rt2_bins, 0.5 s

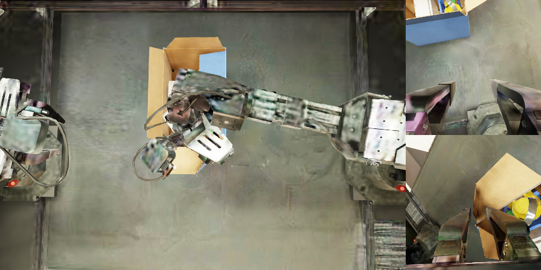R 10 -11 186, -46 -16 -87, 59 68 -43, 21. L 43 264 282, -6 -45 -89, -98 17 -2, 47. Camera -11 -10 848, 10 1 -99, 1 -100 -1

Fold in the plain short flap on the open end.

0 128 128 128 128 128 128 149 181 101 130 130 128 128 94
